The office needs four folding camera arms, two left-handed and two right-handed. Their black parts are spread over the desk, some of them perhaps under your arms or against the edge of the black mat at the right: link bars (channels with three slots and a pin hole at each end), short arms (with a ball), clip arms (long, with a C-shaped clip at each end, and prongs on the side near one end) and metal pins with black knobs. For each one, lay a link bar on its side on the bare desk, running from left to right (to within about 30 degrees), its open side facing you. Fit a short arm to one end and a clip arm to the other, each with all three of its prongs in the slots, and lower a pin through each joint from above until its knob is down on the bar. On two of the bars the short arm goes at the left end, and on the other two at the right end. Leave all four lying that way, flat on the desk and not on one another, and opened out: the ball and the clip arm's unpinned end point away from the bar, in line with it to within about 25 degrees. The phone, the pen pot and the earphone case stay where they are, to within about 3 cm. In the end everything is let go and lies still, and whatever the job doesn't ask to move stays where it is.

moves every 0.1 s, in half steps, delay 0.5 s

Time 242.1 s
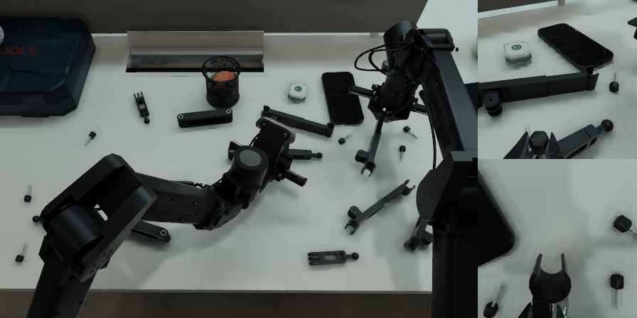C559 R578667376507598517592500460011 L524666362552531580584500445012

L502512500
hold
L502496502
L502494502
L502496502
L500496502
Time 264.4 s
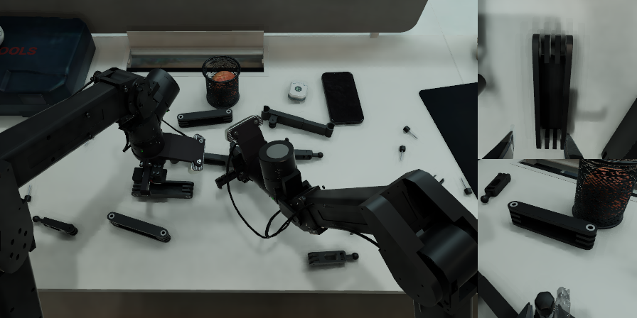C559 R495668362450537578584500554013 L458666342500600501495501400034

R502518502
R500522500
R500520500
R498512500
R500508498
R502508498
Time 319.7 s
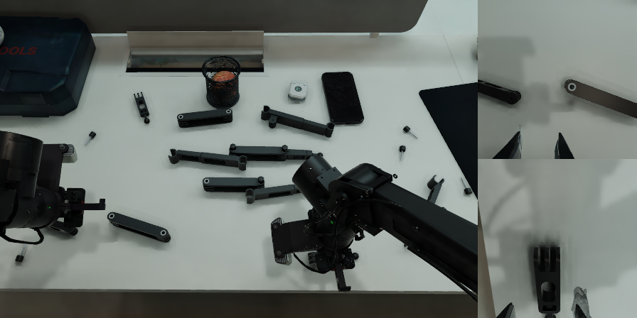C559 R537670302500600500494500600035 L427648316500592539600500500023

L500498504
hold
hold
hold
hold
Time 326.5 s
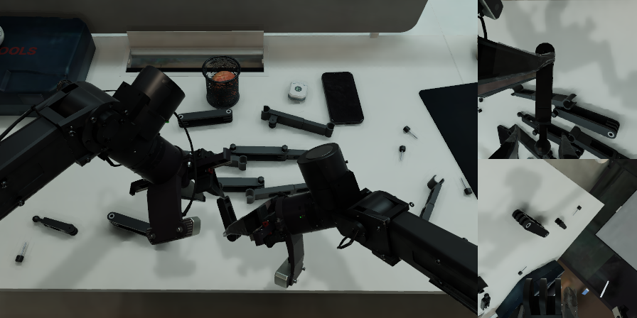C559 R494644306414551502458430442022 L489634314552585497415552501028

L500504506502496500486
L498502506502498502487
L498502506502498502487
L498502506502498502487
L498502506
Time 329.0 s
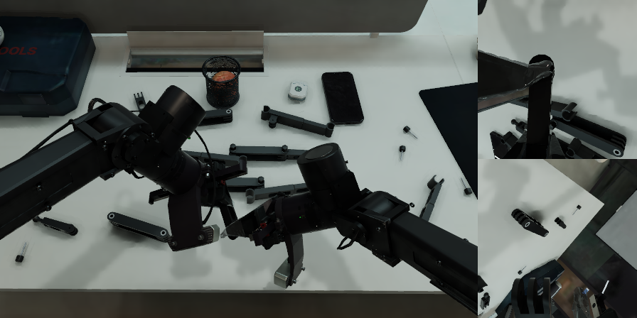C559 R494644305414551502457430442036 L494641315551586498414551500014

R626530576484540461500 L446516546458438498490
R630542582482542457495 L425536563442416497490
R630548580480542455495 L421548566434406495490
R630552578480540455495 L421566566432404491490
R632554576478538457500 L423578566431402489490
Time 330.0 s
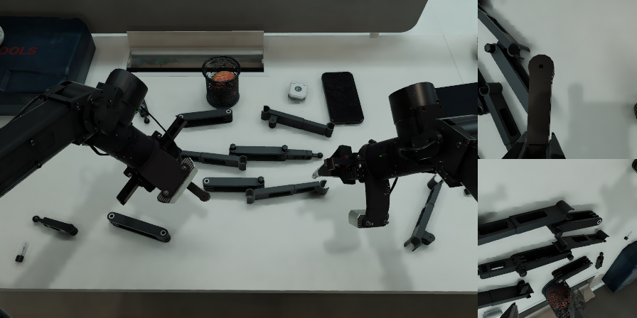C559 R541646334447581524416449482030 L469655334553585498453528416014

R623570559470530463500 L518544503494494492490
R608566549470526467500 L526530499498500494490
R598560540473522471500 L530518499500500494490
R577550523475516477500 L526506499
R564542509479512481500 L520502497
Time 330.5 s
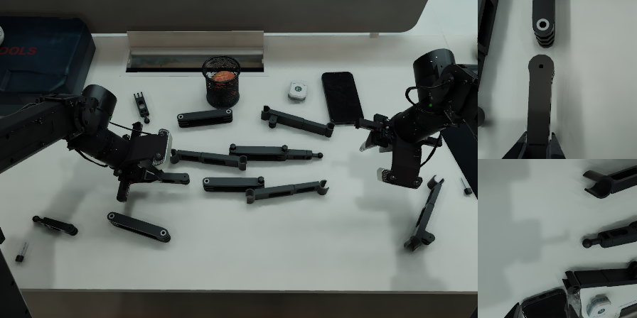C559 R570659355477596518404475513026 L458673343557582499497501400014

R540526496485508489500 L514500497
R524516489490504492500 L510500496
R513508487492502494500 L508500496
R512506489494500494500 L508500496
R512508489494500494500 L508500498
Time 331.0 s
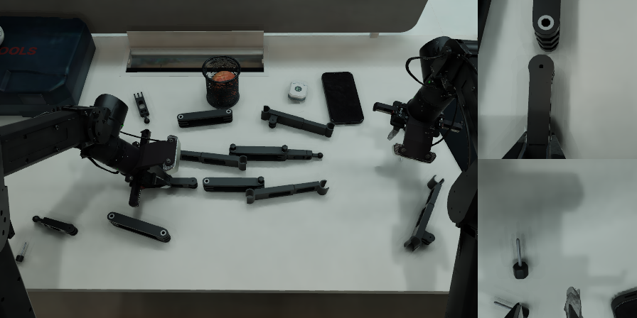C559 R589671367497600505405495531026 L462677343558582499497501400014

R514508489494500494500 L508498498
R514508489494500494500 L506500498
R510506492496500496500 L504500498
R506502496
R504502498
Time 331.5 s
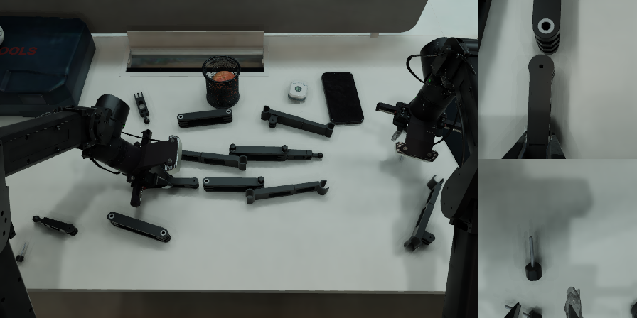C559 R590672367497600503405496532026 L463677343558581499498501400014

hold
hold
hold
hold
R502508500 L502500498
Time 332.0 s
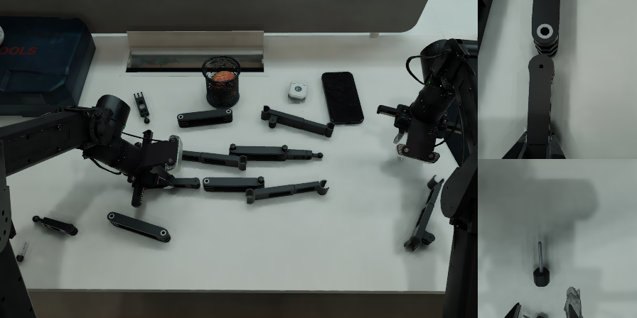C559 R591673366499600500406499533026 L463677343559581499498500400014

R502516502 L504502498
R504528504502500498500 L506500498
R506538504 L506500500
R504530506504500498491 L508500500
R502514508506500500491 L512498501
R502506508504500498477 L506500502
R502504506502500500481
R500504504502500500488 L500500502
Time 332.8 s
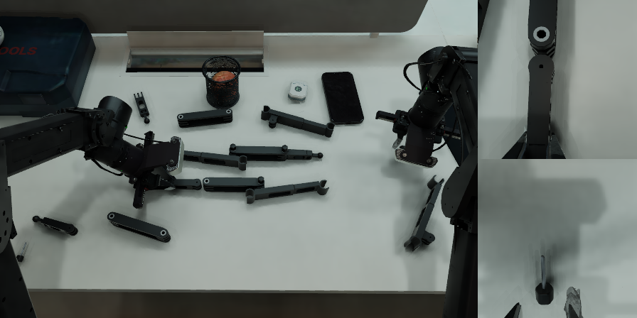C559 R592680365500600498406500533026 L464678343559580498497500400014

R500504502502500500488 L506500502
R500504504502500500488 L504502502
R500504502 L500502502
R500484502 L502502502
R500466502 L510502502
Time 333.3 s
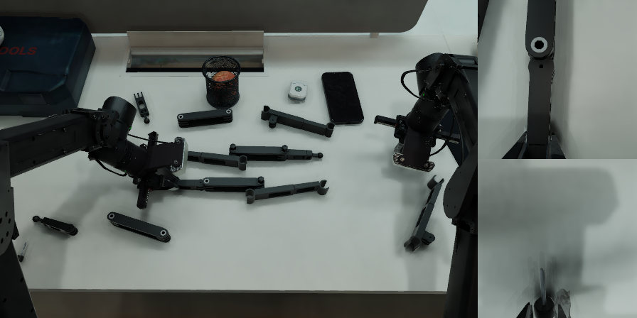C559 R592681365500600500406500533013 L466678342560580498497500400014

R498456498 L516502501
R498456492496500500490 L516502501
R498472492 L506502502
R498488490
R498498492 L498502504
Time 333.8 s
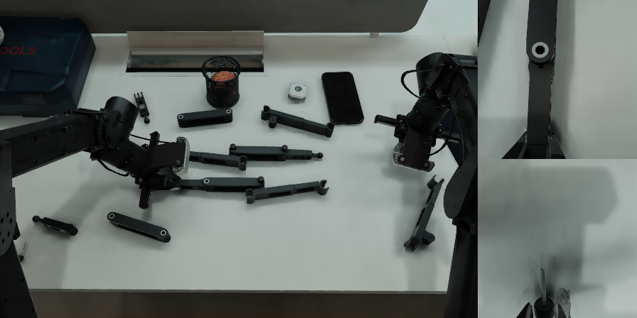C559 R592679367500600502406500533013 L468678342560580498497500400014

R498498494 L496500504
R498498496 L496500502
R500498496 L496502502
R500496496 L498500502
hold
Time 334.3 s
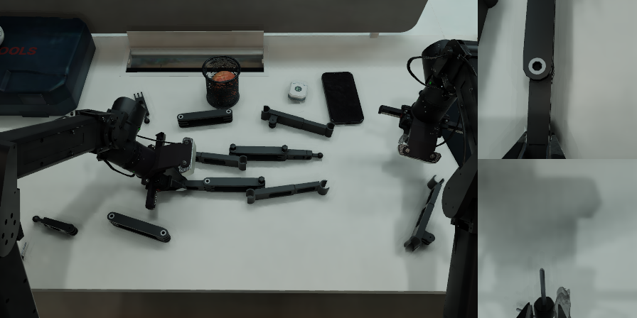C559 R592673366500600501406500533013 L470678342560580498497500400014

hold
hold
hold
R500494492502516500490 L498500502
R499488484502530502490
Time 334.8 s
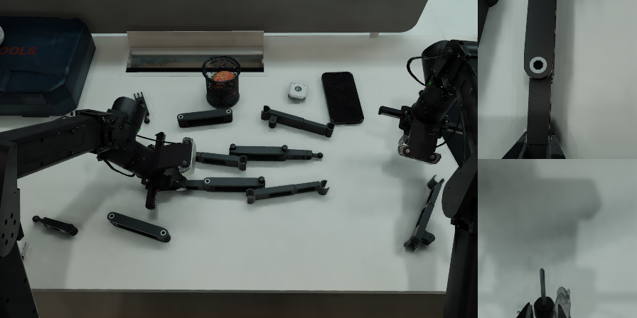C559 R592673366500600500406500533013 L470678342560580498498500400014

R497486470504566502490
R496488456504594502490
R496498450504610502490
R496508450506616500490
R496514462506598500490
R499514474506576500490
R500522492504544502490
R500532502502520502490
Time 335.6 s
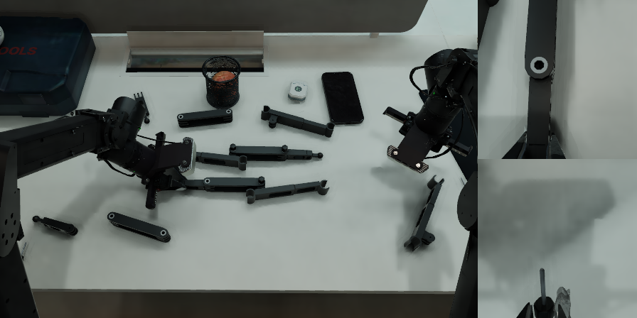C559 R591672355500600498435501576013 L470678342560580499497500400014

R500534508502506500490
R498536506
R498524504
R500512504
R500506504
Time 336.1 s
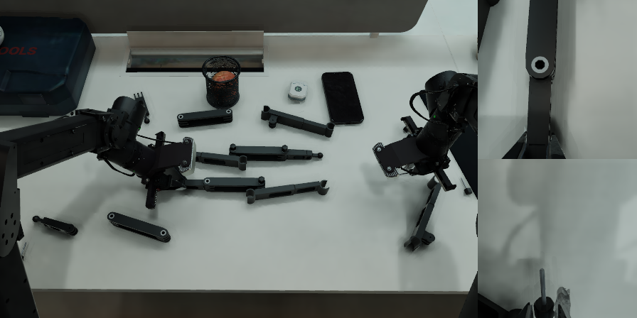C559 R591676347501600500480501598013 L470678343559580499498500400014

R500506504
R498506502
R498506502
R500504502
hold
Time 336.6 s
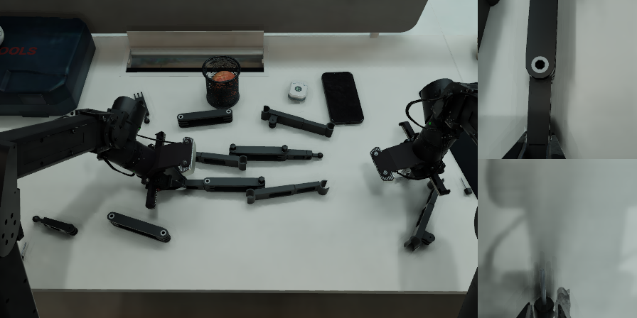C559 R591680348501600500481501598013 L470678343559580499498500400014

hold
hold
R498502500500500502514 L500500500500500500514
R498502502502500502514 L500500500500500500514
R498500502502500502511 L502500500500500498511
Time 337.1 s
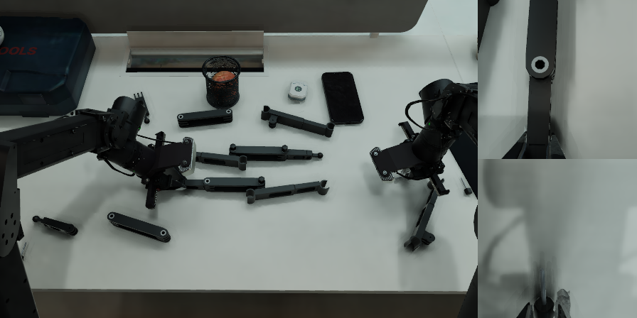C559 R591681348501600500481500598013 L470678343559580499498500400014

L506496500
L506496500
L506496500
L506498500
hold
hold
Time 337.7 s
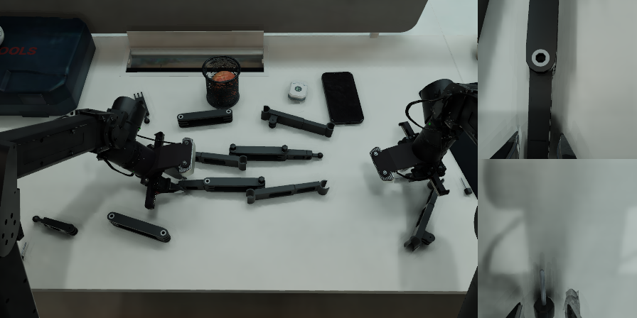C559 R591681348501600500481500598025 L469679343558582499498500400026

R500480500500504500500 L496488500
R500460500500508500500 L492478500
R500450498496542506500 L486458501
R500450492492574510500 L482442501
R501460488489602513500 L486452499
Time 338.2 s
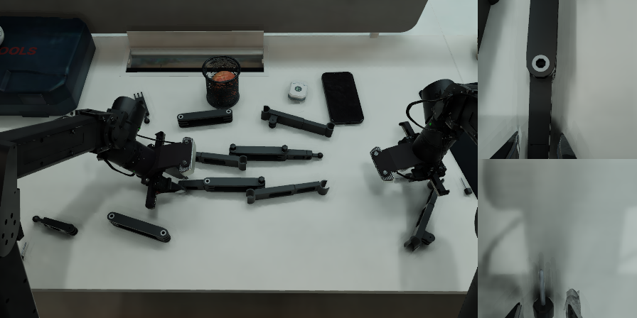C559 R591681348500600500481500598025 L470678343559580499498500400026

R501472486485616513500 L492468496
R501480486481622515500 L496486496
R499482488481624515500 L498492498
R500484490477624513500 L500494500
R500486490474624511500 L502494500
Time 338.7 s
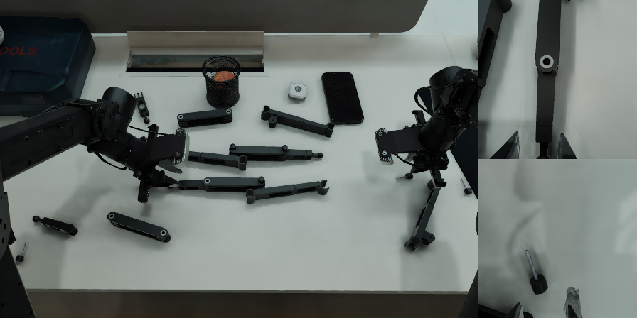C559 R591672350496600501520500598025 L467670343560580500499500400026

R500490490472624511500 L500494500
R500492490470624511500 L500496500
R500496492466622510500
R500498492464622510500
R500502492462622510500
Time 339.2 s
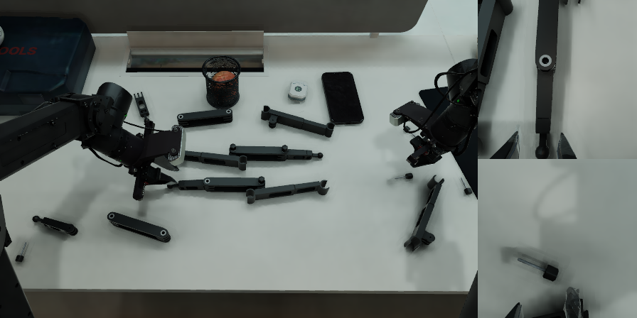C559 R592670349484599497591516539025 L466669343559580498498499400026

R502502492460620510500
R502508494460616508500
R500510494458612508500
R500506494468578505500
R500504494480548503500
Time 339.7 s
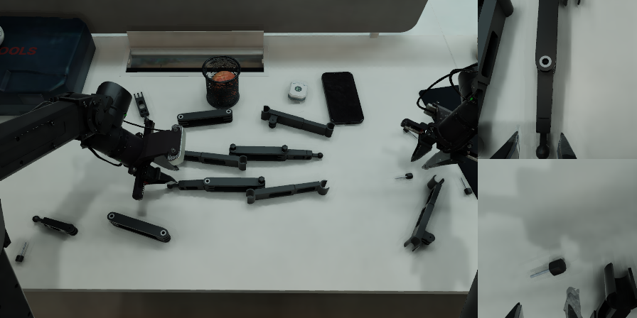C559 R592670349472596494581520444025 L466668343559580499498500400026

R500496496490522500500
R500494496494510500500
R502492494
R500494494
R500494492
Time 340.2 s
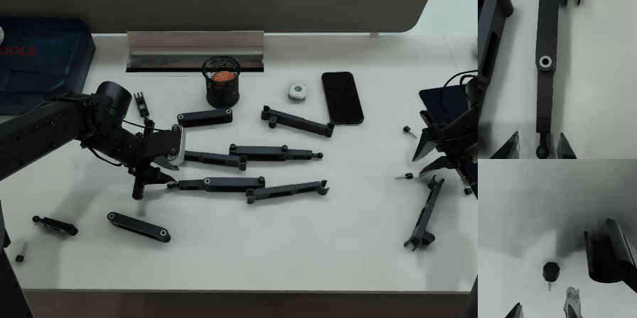C559 R592674349464593494523503403025 L466668343560580499498500400026

R500494492
R502494494
R502496498
hold
hold
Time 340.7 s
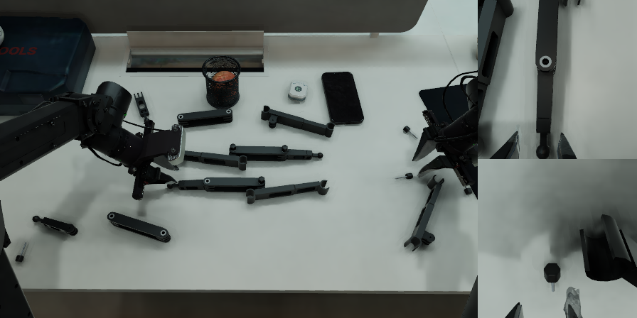C559 R592673349463593494519501402025 L466668343560580499498500400026

hold
R498510498
R496520498
R494534500
R494542502
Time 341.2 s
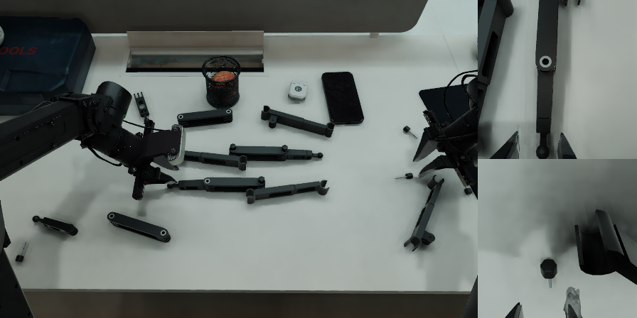C559 R592673348463593493519500402025 L466668343560580499498500400026

R496534504504498500491
R496522506504498500491
R498512506502498500478
R498510500500498500482
R498510500500498498488
R498510500500500498488
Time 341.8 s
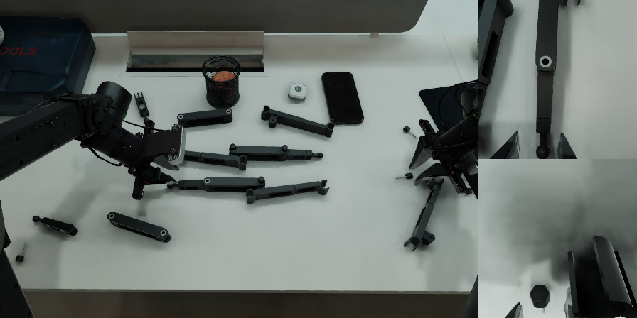C559 R592680347463593493518499402022 L466668343560580499498500400026

R498508500500500498488
R498508500
R498486500
R498466500
R498454500
